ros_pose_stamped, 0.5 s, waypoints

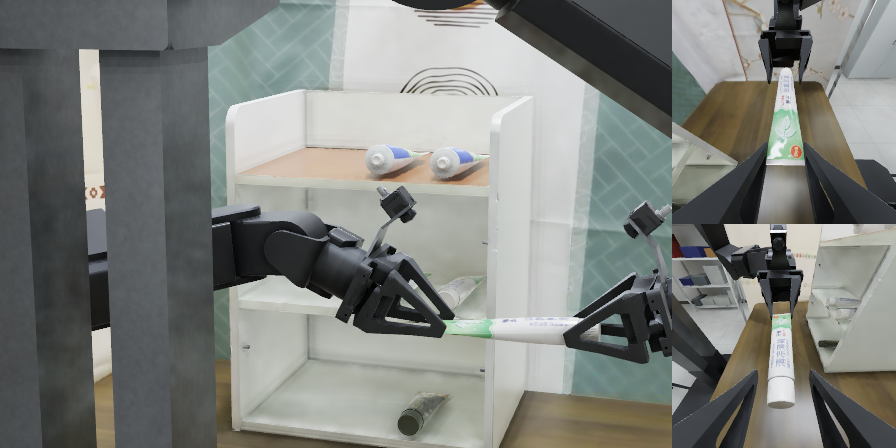R 344 -270 207, 1 95 -32, 100 -2 -1, 57. L 340 -127 204, 1 -91 -42, -100 -1 -1, 39. Camera -768 -379 532, 93 30 -20, 31 -95 0
right_pose: {position: {x: 0.3436, y: -0.2700, z: 0.2068}, orientation: {x: -0.581, y: -0.568, z: -0.413, w: 0.412}}
right_gripper: {position: 0.0569}
left_pose: {position: {x: 0.3403, y: -0.1273, z: 0.2037}, orientation: {x: 0.599, y: -0.593, z: 0.385, w: 0.377}}
left_gripper: {position: 0.0388}

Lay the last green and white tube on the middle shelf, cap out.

right_pose: {position: {x: 0.3426, y: -0.2675, z: 0.2070}, orientation: {x: -0.576, y: -0.570, z: -0.413, w: 0.415}}
right_gripper: {position: 0.0000}
left_pose: {position: {x: 0.3398, y: -0.1270, z: 0.2036}, orientation: {x: 0.599, y: -0.594, z: 0.382, w: 0.377}}
left_gripper: {position: 0.0000}
